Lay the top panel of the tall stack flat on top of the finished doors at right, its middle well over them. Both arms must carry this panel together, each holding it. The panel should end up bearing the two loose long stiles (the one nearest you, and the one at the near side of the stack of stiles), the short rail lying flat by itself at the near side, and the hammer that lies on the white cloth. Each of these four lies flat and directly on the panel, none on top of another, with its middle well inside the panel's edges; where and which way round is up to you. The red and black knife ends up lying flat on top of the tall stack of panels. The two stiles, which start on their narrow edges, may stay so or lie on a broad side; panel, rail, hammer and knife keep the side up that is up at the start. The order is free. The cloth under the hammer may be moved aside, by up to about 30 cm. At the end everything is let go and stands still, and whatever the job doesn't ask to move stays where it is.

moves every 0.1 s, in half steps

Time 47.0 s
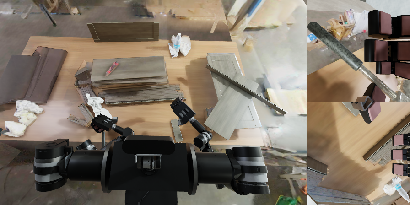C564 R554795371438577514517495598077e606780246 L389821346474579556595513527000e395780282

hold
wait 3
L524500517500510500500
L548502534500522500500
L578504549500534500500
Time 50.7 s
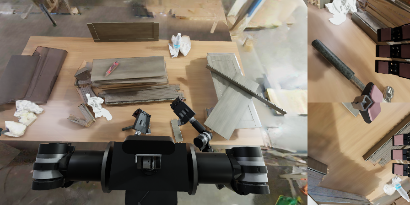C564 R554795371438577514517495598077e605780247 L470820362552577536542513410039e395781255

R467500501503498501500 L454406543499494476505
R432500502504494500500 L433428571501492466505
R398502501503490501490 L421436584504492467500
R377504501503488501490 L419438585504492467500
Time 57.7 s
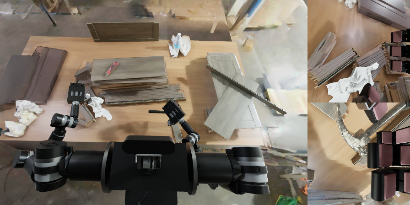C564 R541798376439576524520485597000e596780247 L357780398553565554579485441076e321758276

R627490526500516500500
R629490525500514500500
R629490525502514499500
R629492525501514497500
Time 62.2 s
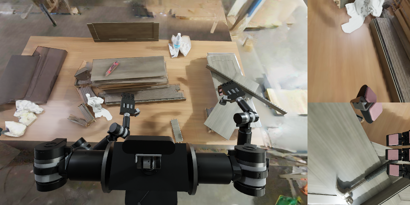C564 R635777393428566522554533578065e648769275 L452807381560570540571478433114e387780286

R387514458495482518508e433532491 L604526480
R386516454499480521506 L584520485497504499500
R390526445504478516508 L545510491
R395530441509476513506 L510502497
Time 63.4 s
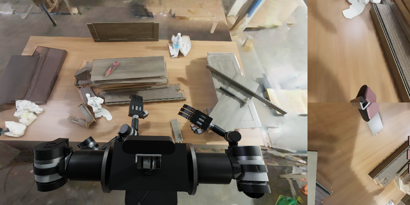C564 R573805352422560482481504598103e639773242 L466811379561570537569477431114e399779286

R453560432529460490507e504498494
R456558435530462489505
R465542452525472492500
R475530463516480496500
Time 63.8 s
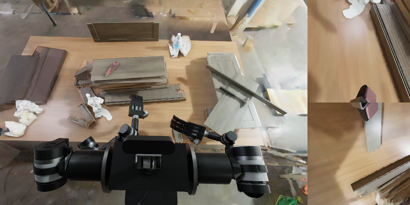C564 R564817339432569475456489589109e638773242 L466811379561570537569477431114e399779286

R489514483511490499500
hold
R502496504
R502496504
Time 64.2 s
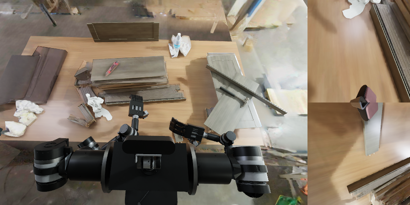C564 R563818337433570475454487588109e638773242 L466811379561570537569477431114e399779286

R503496505
R502496504
hold
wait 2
R503522501500510500500
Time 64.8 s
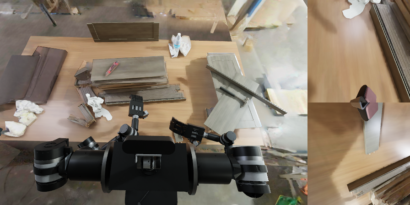C564 R563818338433570477455486588109e637773241 L466811379561570537569477431114e399779286

R504544500500522500500
R505558497498528501500
R507566496498532501500
R504558496498522501500
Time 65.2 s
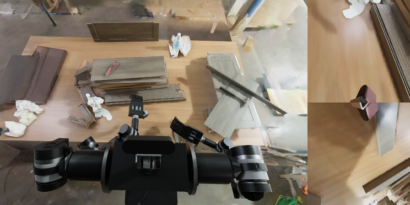C564 R565831338429570492474485595109e629774233 L466811379561570537569477431114e399779286

R499548494496510502500
R475530495498502501500
R453514490
R443504488500496500500
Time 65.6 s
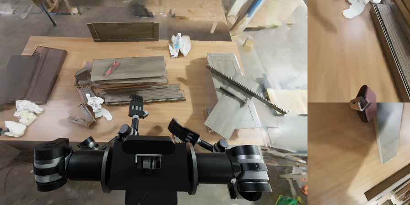C564 R559836336429570492476486596109e623775232 L466811379561570537569477431114e399779286

R439500486500492500500e488504504
R437500491500492500500e488506508
R437500495500492500500
R436498501500492500500
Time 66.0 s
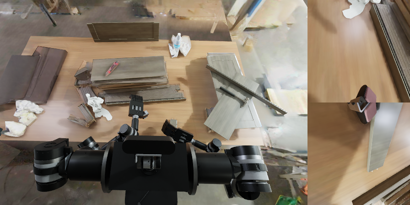C564 R545836335430570488470487594109e619777235 L466811379561570537569477431114e399779286

R437498504500494500500
R438498511500494500500
R437500513500492500500
R440500519500494500500
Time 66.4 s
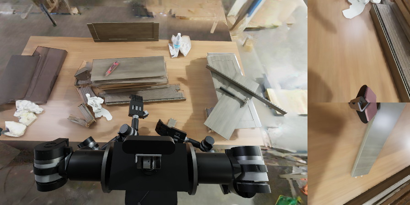C564 R532836337431570484465487593109e614779239 L466811379561570537569477431114e399779286

R444498521500494500500
R474468511
R504440503
R538432523503498501487e551498508
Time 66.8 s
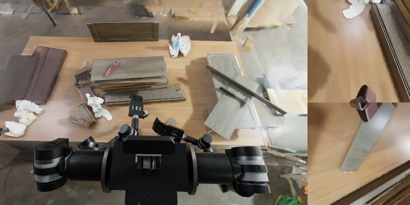C564 R529828340431570482463487592102e614779242 L466811379561570537569477431114e399779286

R562432548503496501487e567498536
R562448552501496497491
R553462548502496499490
R529482526
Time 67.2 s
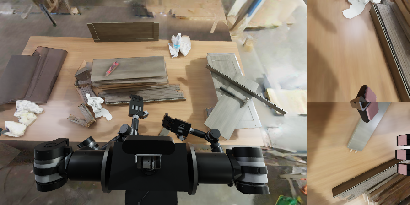C564 R540818349431570480460486591086e624779250 L466811379561570537569477431114e399779286

R508496507
hold
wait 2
R496528504499496498500 L499532503
R489556510499492498500 L498564505
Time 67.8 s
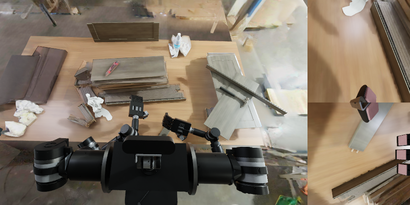C564 R540822350432570479458487590086e624779253 L466816379561570538569477431115e398779286

R486568512500490500500 L494572505
R486572512500490500500 L494572505
R489558510 L496554502
R490542507 L497532499
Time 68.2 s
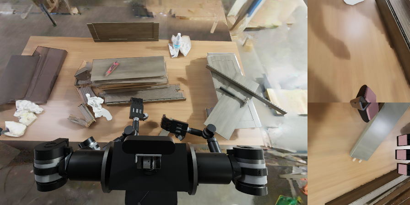C564 R537836352434571476454486588086e620780261 L465828380561570538569477431115e398779285

R495524503498500501480 L501516484e509504473
R498508501498500501480 L503508470e509506460
R500504500500500500482 L504506462
R500504500500500500480 L502504463
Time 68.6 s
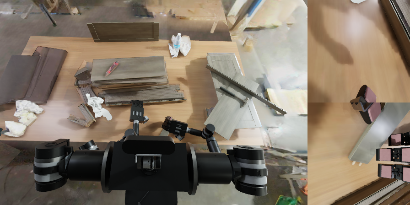C564 R537837352433570475454487588048e619781262 L465830374561570538569477431114e399780280

R502500499 L501492484
R500500500 L500500500
R500500500 L500500500
R502496499
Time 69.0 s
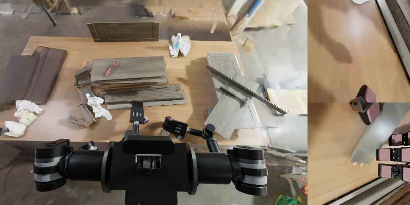C564 R537837352433570475454487588047e619781262 L465829373561570537569477431114e399780278

R502506499
R500508500
hold
R500512504
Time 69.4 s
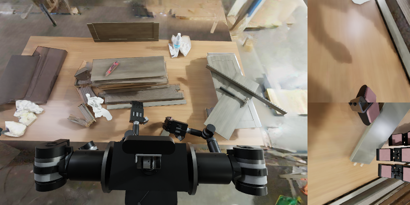C564 R537837351433570475453487588047e619780262 L465829373561570537569477431114e399780278

R500512504
hold
R498510505
R498510505
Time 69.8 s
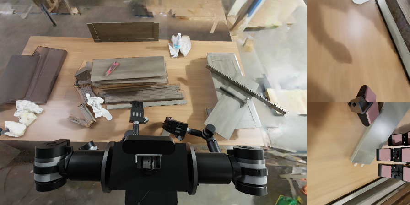C564 R537837351433570475454487588047e619780262 L465829373561570537569477431114e399780278

R499504503e499500503
R499512507e496500509
R499502503
R496502509
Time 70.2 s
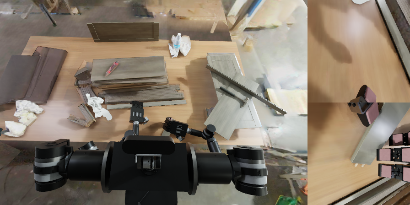C564 R537838351433569474454488588047e620780261 L465829373561570537569477431114e399780278

R496506511e493500508
R497504508e495500507
R496502506
R493500513e491500509
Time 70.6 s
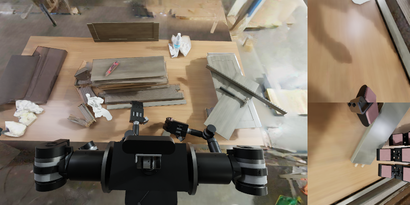C564 R538837350433569473454489588047e620780261 L465829373561570537569477431114e399780278

R492506515506500499500e489502514
R495504512e494500510
R490500516506500499500e489502514
R487506520508500498500e487502518
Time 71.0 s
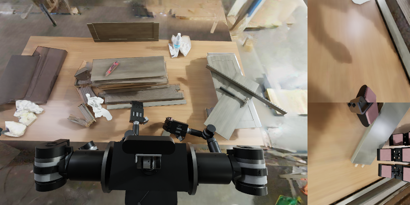C564 R537838350433569474454488588047e620780261 L465829373561570537569477431114e399780278

R491504513e491502513
R496502509
R495500513e494500510
R493504517506500499500e491502513
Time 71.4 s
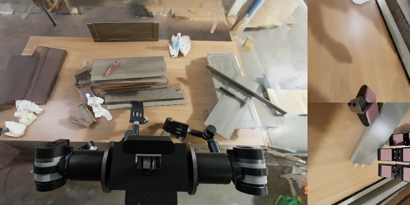C564 R537838350433569473454489588047e620780260 L465829373561570537569477431114e399780278

R491506522508500498500e487502520
R497500508
R492500515e492500511
R491504518508500498500e489502514
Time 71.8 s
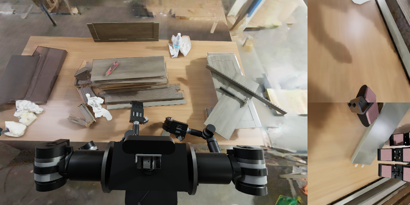C564 R537838351433570474454487588047e619780262 L465829373561570537569477431114e399780278

R496502506
R501504502
R500506504
hold
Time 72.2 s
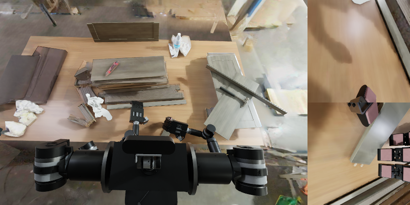C564 R537837351433570475453487588047e619780261 L465829373561570537569477431114e399780278

R499510507e494500510
R497510508e494500510
R497504504
R496500506
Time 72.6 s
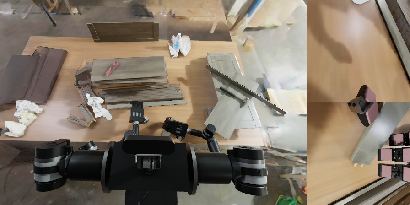C564 R538837350433569474454488588047e620780261 L465829373561570537569477431114e399780278

R496504509e494500510
R495508512e492500511
R497502504
R495500512e494500510
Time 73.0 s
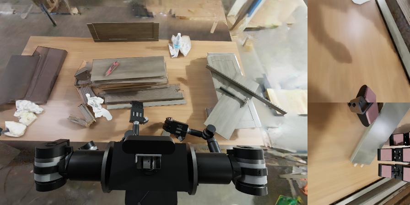C564 R538837350433569474454488588047e620780261 L465829373561570537569477431114e399780278

R494504514e491500513
R495506512e492500511
R493506513e491500513
R496500506e496500506
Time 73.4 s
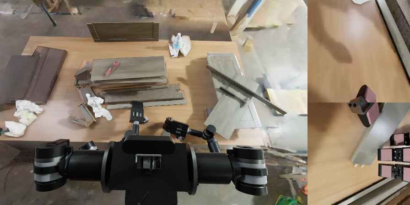C564 R538838349433569473454489588047e620780260 L465829373561570537569477431114e399780278

R488498517507498501500e490502516
R488502521507498501500e487502520
R487506524508500498500e487502522
R482504527509498500500e483502524
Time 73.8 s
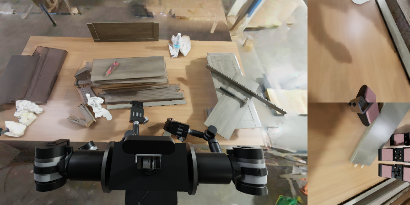C564 R540838348433569472455492589047e621780259 L465829373561570537569477431114e399780278

R474500529512498501500e478504529
R471504537513498500500e475504535
R480504528511498499500e480502528
R479506544515498499500e477504538
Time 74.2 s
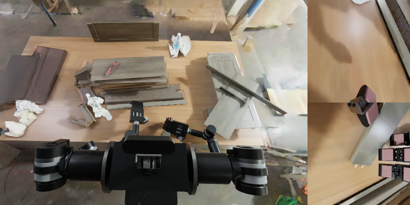C564 R539838348433568472454491589047e620780260 L465829373561570537569477431114e399780278

R487502529511500499500e485502523
R478502531513498500500e478504529
R481506529513498498500e480502528
R490500512
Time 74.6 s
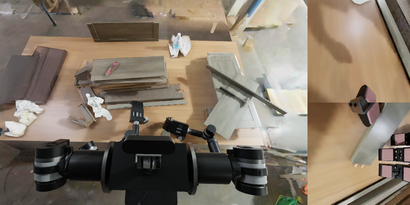C564 R538838350433569474454489588047e620780261 L465829373561570537569477431114e399780278

R487500513506498499500e489502514
R486500516506498499500e487502515
R482502522509498500500e484502521
R486506521510498497500e486502521
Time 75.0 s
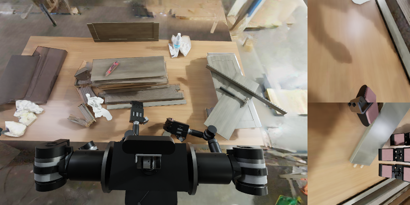C564 R540838348432568472455492589047e621780260 L465829373561570537569477431114e399780278

R480502528511498499500e481502525
R473504536515496499500e475504535
R484500526511498499500e484502521
R476504523513496498500e479502526
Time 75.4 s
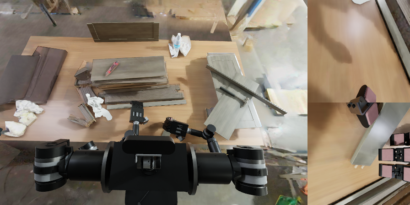C564 R538838350433569474454488588047e620780261 L465829373561570537569477431114e399780278

R491500509
R489498514e492500511
R492504515506500499500e493502513
R492506515506500499500e491502513
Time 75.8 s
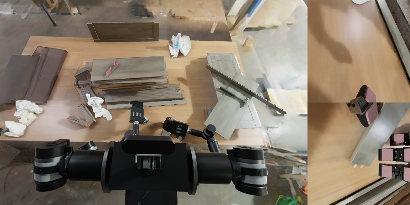C564 R538838350433569474454488588047e620780261 L465829373561570537569477431114e399780278

R492504515505500497500e490502512
R495500507
R501504520505502497500e495500512
R502502508
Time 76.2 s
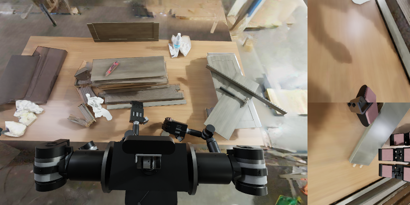C564 R536837349432569473453488587047e619781261 L465829373561570537569477431114e399780278

R508504516
R508508521505502497500e499500512
R507508519505502497500e497500513
R503502510
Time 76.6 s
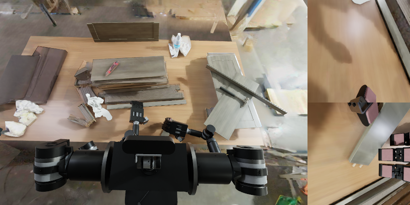C564 R536837350432569473453488587047e619780261 L465829373561570537569477431114e399780278

R506510521504502496500e495500513
R502502508
R497502513
R498506514505500497500e492500511
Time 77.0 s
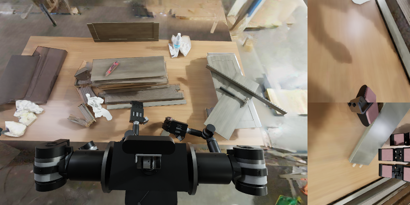C564 R537838351433570474453488588047e619780262 L465829373561570537569477431114e399780278

R498502505
R502506504
hold
R499504503
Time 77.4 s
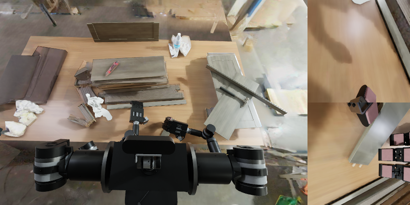C564 R537837351433569474453487588047e620780262 L465829373561570537569477431114e399780279

R499508507 L501508511
R499500503504500498500 L502514521501502502500
R502488508 L501522524
R498468505 L499530521
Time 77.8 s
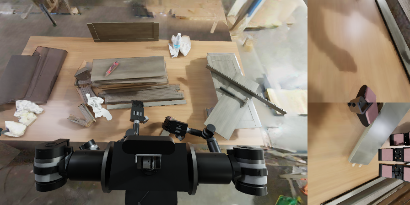C564 R537835352433570475453487587047e620780261 L466833377561570537569477431114e400780281

R498454505 L498522510
R500444504 L498512501e510500488
R500448504 L500510496e511500481
R500456504 L502510490
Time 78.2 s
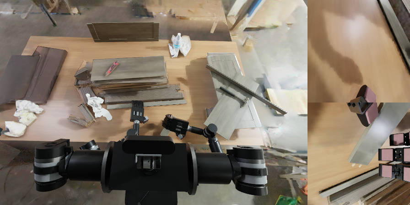C564 R536825353433570475453487587047e622780260 L465836377560570537569478431115e401779279

R500478504 L504506485
R501496502 L505504482
L513504476
L518502469
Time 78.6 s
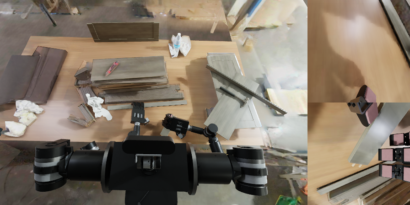C564 R537823353434571476453486587047e623780259 L467837373560570537569478431115e402780277

L522502467
L522502467e522498469
L522500467e523498466
L521500465
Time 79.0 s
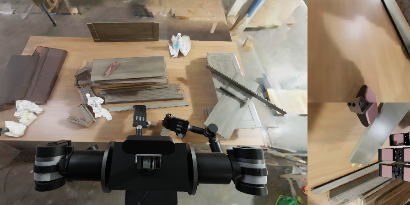C564 R537823353434571476453486587047e623780259 L472837366560570537569478431115e406779272

L514468488
L508436512
L506438539
L504448558
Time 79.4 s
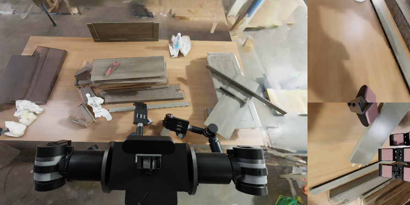C564 R537823353434571476453486587047e623780259 L473826370560571537569478431114e408779272

L501470538
L500492509
hold
hold
R504466503500502500500 L504524513
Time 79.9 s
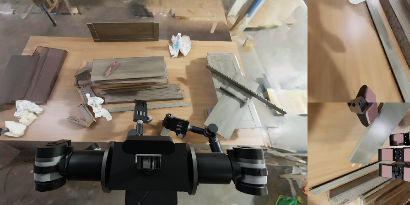C564 R537821353433571476454487588047e623780259 L473825373561570537569478431114e408778275

R507434505 L509548527
R535418525502516499500 L507552523
R562412545502530499500 L503548514
R586438560502538499500 L501534506
